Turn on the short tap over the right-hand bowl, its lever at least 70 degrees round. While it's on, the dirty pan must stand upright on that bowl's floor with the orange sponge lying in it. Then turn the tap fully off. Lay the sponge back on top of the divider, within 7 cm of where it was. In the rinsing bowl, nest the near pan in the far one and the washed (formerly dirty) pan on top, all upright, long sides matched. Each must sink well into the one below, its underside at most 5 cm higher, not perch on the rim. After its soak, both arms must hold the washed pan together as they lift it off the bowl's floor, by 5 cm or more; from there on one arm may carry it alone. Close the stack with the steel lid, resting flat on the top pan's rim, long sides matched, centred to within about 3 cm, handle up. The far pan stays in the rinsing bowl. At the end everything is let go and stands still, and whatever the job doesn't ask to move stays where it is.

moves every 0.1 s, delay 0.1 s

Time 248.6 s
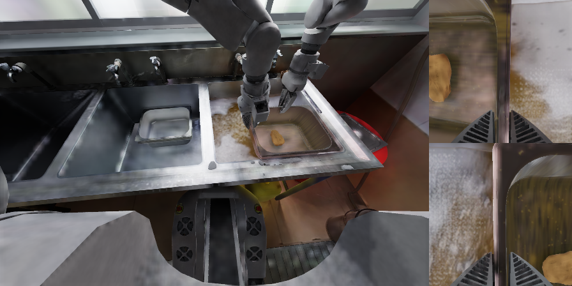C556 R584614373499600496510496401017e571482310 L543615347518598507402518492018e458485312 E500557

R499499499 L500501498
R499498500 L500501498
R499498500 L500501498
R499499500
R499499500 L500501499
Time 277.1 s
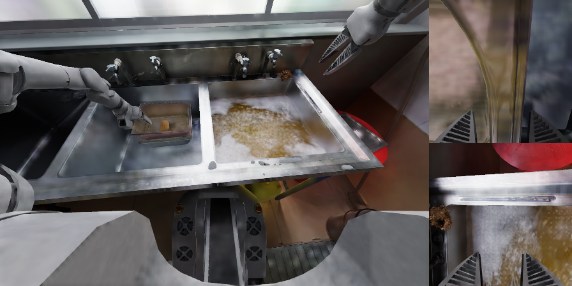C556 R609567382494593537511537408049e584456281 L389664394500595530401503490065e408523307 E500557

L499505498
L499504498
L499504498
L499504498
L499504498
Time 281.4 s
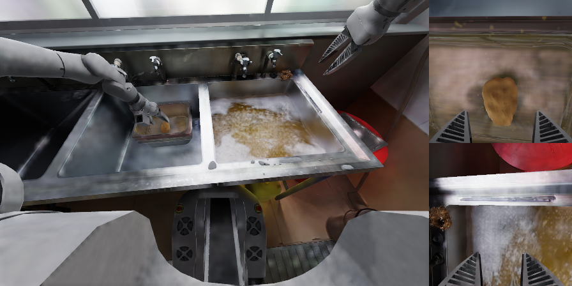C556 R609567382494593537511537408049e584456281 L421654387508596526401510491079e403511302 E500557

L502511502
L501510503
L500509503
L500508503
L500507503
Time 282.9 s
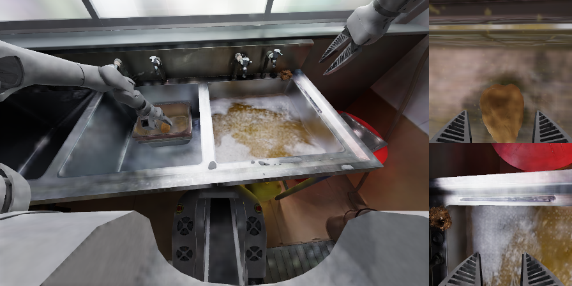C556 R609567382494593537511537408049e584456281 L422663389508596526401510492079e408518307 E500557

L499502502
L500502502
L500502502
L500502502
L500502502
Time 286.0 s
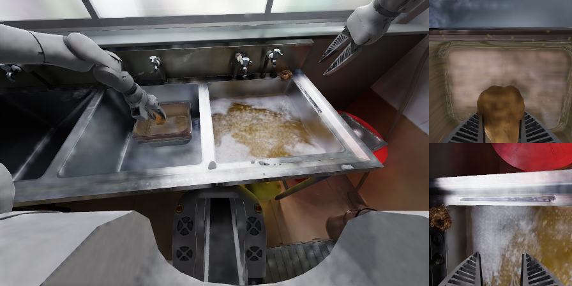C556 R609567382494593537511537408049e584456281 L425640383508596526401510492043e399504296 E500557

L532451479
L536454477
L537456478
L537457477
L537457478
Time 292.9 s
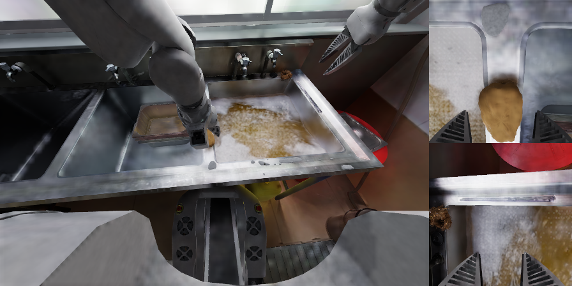C556 R609567382494593537511537408049e584456281 L494606329507597525401509492079e438456283 E500557

L472451520502507499500
L464457523501508499500
L462460525501509499500
L460462525501510499500
L459463525501510499500
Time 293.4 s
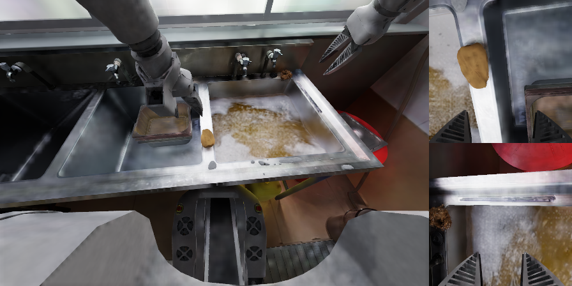C556 R609567382494593537511537408049e584456281 L477586338510596524401509506079e418455266 E500557

L460464524500509499500
L460464524500509499500e472519495
L458465523500510499500e475520501
L457469522500509499500
L476483512499505499500
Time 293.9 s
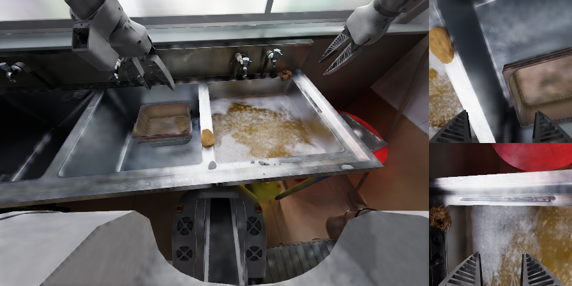C556 R609567382494593537511537408049e584456281 L456567351515596523403509524079e405462262 E500557

L493497502
hold
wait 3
B496497503
B492494507
B488491509
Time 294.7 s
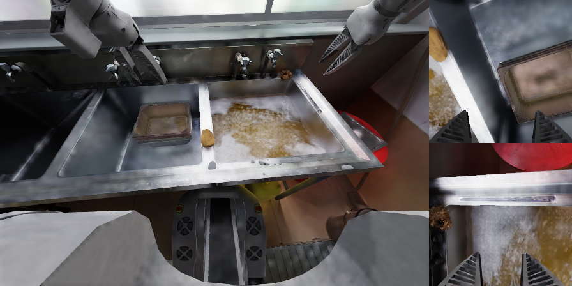C556 R609567382494593537511537408049e584456281 L451565353516596522404510526079e404464263 E500557

B485488510
B484486511
B483485511
B483485511
B483485511
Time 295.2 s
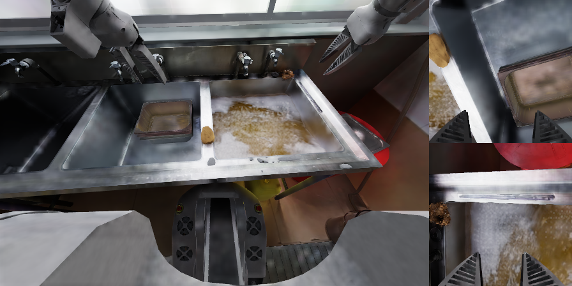C557 R609566380494593537511537408049e584454279 L451564350516596522404510526079e404462261 E500557

B483485511
B483485511
B483485511
B482485511
B482485511
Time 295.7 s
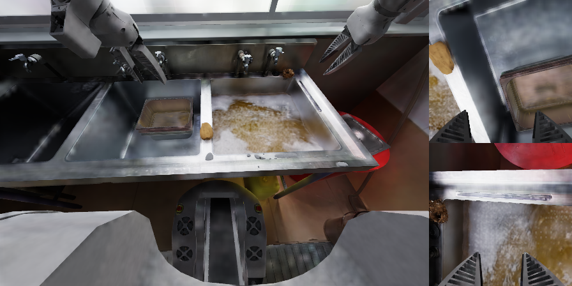C558 R608569379494593537511537408049e583457278 L450567349516596522404510526079e403466259 E500557

B482485511
B482485511
B483485511
B483485511
B483485511
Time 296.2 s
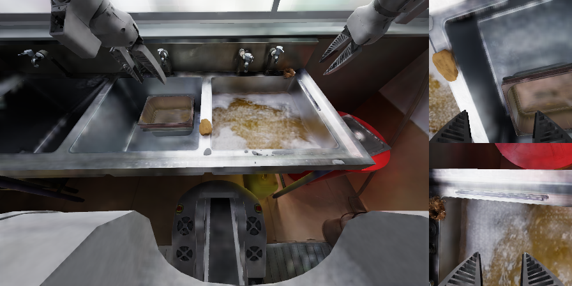C557 R607565382494593537511537408049e583453281 L450563352516596522404510526079e402461262 E500557

B483485511
B482485511
B482485511
B482485512
B482486512
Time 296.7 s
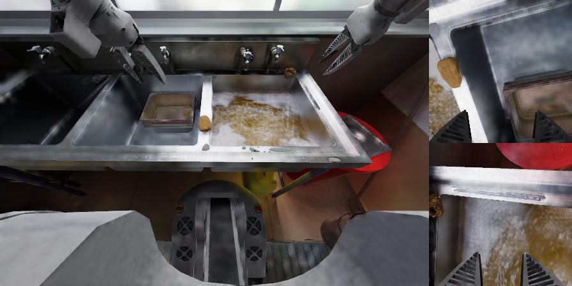C557 R608565382494593537511537408049e583453281 L450563352516596522404510526079e403462262 E500557

B483486511
B483486511
B484484511
B486483511
B487481511
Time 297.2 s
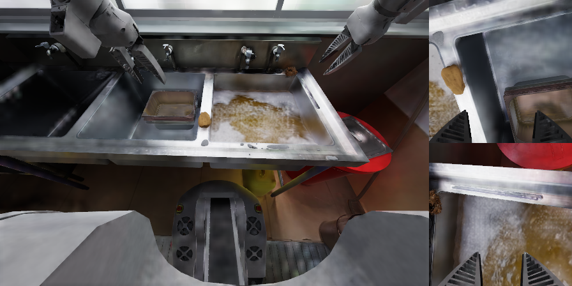C556 R607564379494593537511537408049e582453278 L450562350516596522404510526079e402461261 E500557

B488481511
B489480511
B489480511
B489480511
B489481511
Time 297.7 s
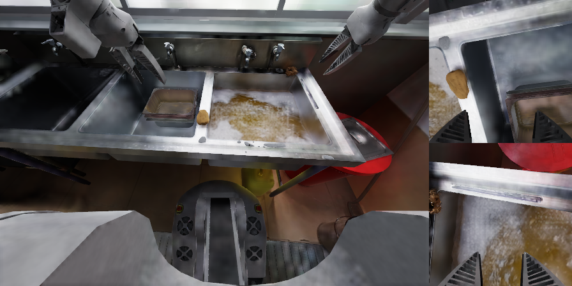C557 R606567384494593537511537408049e582455283 L449565354516596522404510526079e402463264 E500557

B489481511
B489481511
B489481511
B489481512
B489480511
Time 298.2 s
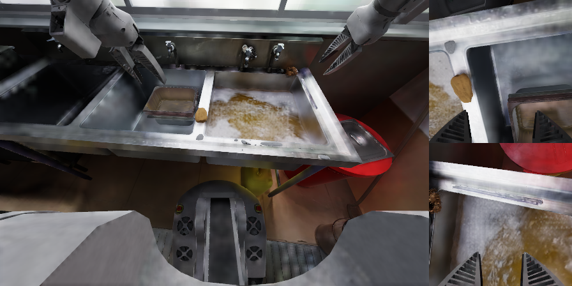C557 R606566383494593537511537408049e582455281 L449565353516596522404510526079e401463263 E500557

B489480511
B489480511
B488480511
B488481511
B488481511
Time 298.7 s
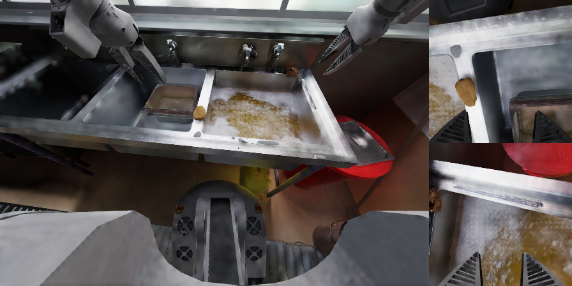C557 R604562382494593537511537408049e579451280 L446560351516596522404510525079e399459261 E500557

B489481512
B489481512
B489481512
B489481511
B489481511
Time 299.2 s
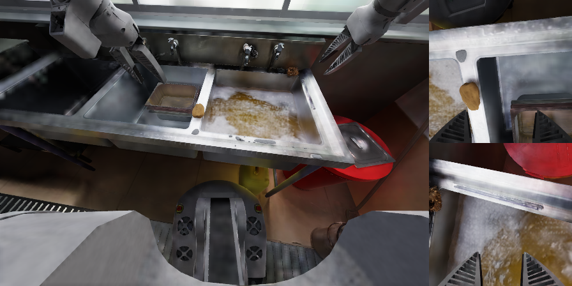C556 R609567379495593537510537408049e583455278 L452565351516596522404510527079e403463262 E500557

B489480511
B489480511
B489480511
B488481511
B488481511
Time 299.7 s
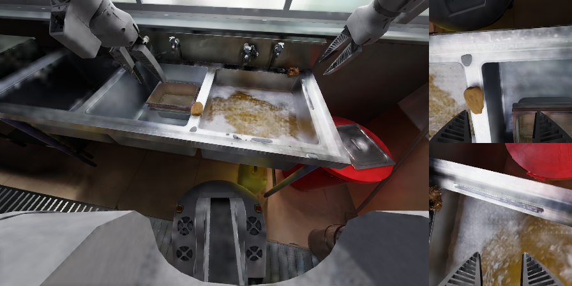C557 R607564380495593537510537408049e581453279 L449562352516596522404510527079e401461263 E500557

B488481511
B489481511
B489481511
B489480511
B489480510
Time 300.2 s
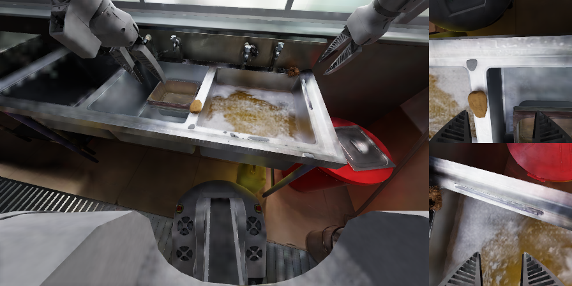C557 R606565382494593537512537408049e583453281 L449563351516596522404510525079e402461261 E500557

B490480509
B490480509
B490480509
B490480509
B490480509
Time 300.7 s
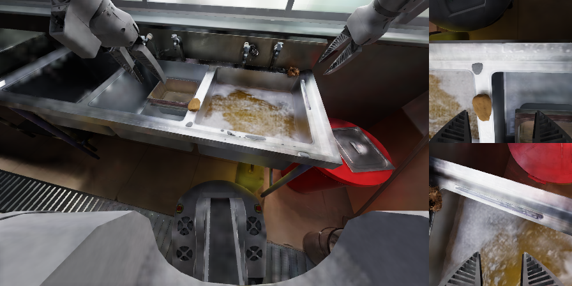C557 R606568377494593537511537408049e582456276 L449566347516596522404510525079e402465257 E500557

B490480509
B490480509
B490480509
B490480509
B490480509
